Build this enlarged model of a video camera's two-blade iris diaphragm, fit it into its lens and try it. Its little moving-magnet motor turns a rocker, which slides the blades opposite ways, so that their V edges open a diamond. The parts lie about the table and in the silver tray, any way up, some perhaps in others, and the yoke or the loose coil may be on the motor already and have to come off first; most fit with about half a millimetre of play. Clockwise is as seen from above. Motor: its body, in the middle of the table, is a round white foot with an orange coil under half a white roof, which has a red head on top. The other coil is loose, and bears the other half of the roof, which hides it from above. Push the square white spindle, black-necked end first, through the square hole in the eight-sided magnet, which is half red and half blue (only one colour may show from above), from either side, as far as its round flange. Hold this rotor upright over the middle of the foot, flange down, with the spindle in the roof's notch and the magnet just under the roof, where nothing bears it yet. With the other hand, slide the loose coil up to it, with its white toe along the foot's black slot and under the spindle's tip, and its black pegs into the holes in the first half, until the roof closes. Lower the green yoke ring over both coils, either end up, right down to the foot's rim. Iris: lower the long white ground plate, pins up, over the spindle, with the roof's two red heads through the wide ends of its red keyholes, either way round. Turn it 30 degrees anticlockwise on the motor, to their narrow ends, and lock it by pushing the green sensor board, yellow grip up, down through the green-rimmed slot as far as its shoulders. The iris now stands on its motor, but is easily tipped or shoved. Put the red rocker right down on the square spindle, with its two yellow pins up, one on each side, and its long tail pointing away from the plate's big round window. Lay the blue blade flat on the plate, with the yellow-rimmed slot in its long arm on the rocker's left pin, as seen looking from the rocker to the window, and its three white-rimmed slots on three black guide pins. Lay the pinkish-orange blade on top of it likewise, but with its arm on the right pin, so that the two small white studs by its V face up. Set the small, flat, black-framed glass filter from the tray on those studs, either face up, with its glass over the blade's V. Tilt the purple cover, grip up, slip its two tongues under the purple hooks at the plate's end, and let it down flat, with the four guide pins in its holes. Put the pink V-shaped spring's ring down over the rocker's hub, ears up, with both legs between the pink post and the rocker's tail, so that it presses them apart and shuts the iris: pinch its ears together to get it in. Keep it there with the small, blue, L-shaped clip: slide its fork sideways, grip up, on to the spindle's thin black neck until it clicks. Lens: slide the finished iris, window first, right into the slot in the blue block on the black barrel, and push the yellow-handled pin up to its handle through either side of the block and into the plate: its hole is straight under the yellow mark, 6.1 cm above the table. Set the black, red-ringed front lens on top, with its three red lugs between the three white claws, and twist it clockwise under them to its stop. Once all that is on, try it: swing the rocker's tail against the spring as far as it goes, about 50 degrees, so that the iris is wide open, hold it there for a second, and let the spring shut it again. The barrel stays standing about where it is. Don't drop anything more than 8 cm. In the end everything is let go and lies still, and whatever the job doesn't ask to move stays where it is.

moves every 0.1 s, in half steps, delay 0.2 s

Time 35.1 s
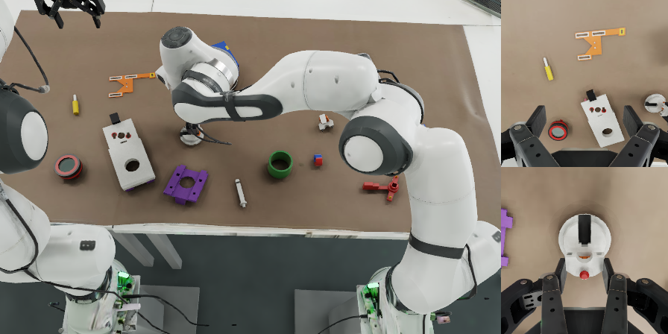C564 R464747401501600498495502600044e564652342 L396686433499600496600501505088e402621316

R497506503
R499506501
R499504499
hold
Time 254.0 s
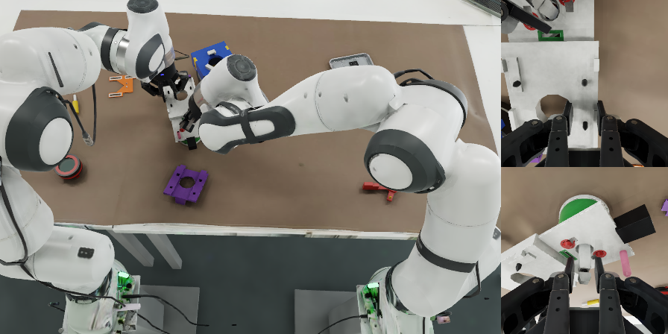C564 R457741402452586517468500405026e571637330 L443745424501600500403501475030e410624323

R506498497500500500474
R506498497500500500486
R506498497500500500486
R506498497500500500486
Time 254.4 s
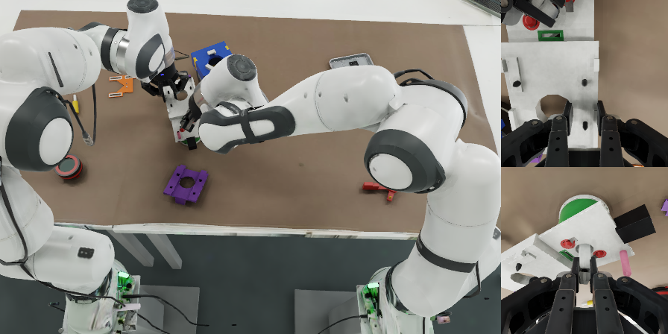C564 R457741402452586517468500405014e571637330 L443745424501600500403501475030e410624323

R506498497
R506498497
R504498499
R503500497
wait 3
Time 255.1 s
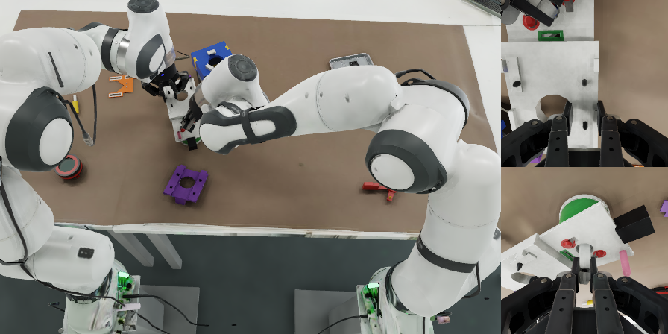C564 R457741402452586517468501405014e572636329 L444745424501600500403501475030e410624323

hold
R501506499 L503496503508504503490
R501512499 L506492506516510504490
R501518499 L506492506516510504490
R501524499 L504492504513508504490
R500522500 L501494501508504503490
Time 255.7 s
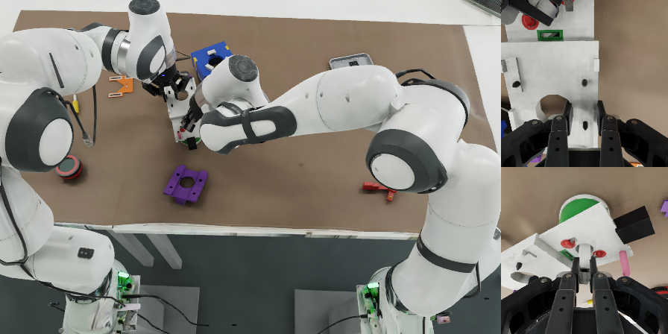C564 R457741402452586517468501405014e572636329 L444745425500600503403501477030e410624323

R500522500e486508500 L500494500507502501490
R500522500e486508500 L500494500
R500522500 L500494500
R499522499 L496494496504496501490
